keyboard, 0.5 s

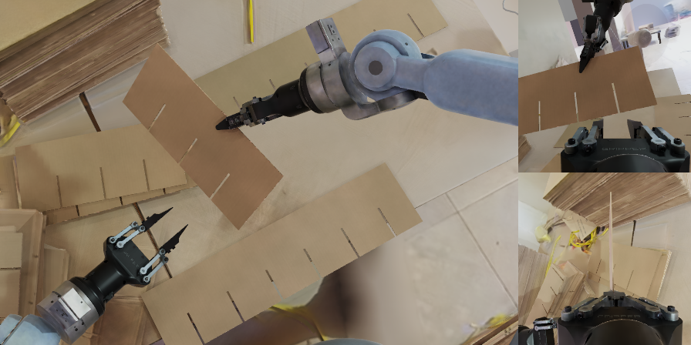R -60 1044 415, -78 63 -6, 53 70 48, 2. L -133 1096 275, 65 29 70, 65 26 -71, 35. Camera 1292, 0 95 31, 100 0 0

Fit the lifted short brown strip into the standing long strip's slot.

R> d13 r10 s22 i8 e4 l12 x2 L> a8 f21 s53 i8 q3 j12 x1
